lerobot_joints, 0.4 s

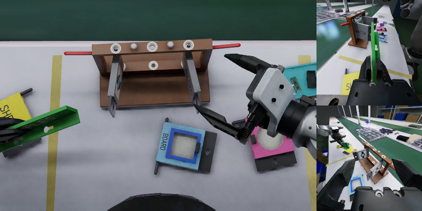R joints -21 -41 -18 -42 51 63 36, 266 -72 192, 51 82 -26, 85 -53 0, 82. L joints -14 84 -35 26 -72 -28 -85, 218 229 102, 22 -90 -38, -96 -26 7, 6. Camera 87 5 847, 22 1 -98, 0 -100 -1
{"right_j1.pos": -20.7, "right_j2.pos": -41.5, "right_j3.pos": -18.2, "right_j4.pos": -42.2, "right_j5.pos": 50.7, "right_j6.pos": 62.7, "right_j7.pos": 36.3, "right_grip.pos": 100, "left_j1.pos": -14.4, "left_j2.pos": 84.5, "left_j3.pos": -35.0, "left_j4.pos": 26.0, "left_j5.pos": -72.0, "left_j6.pos": -28.0, "left_j7.pos": -84.9, "left_grip.pos": 7}

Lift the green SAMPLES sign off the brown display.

{"right_j1.pos": -20.7, "right_j2.pos": -41.5, "right_j3.pos": -18.2, "right_j4.pos": -42.2, "right_j5.pos": 50.7, "right_j6.pos": 62.7, "right_j7.pos": 36.3, "right_grip.pos": 100, "left_j1.pos": 3.5, "left_j2.pos": 89.6, "left_j3.pos": -35.1, "left_j4.pos": 27.0, "left_j5.pos": -76.3, "left_j6.pos": -40.3, "left_j7.pos": -80.1, "left_grip.pos": 0}
